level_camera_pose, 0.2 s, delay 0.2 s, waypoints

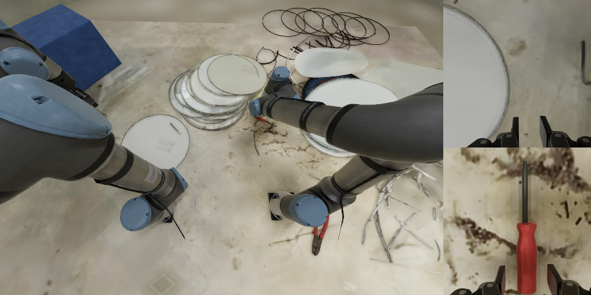R 270 726 503, -1 100 1, -54 0 -84, 47. L -623 536 419, 0 100 0, -87 0 49, 25. Camera 772, 2 94 34, 100 -2 0
R567682376499600501446500416047 L344634355500600500413500549025

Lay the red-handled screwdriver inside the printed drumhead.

R568689375500600500446500416007 L344634355500600500412500548026
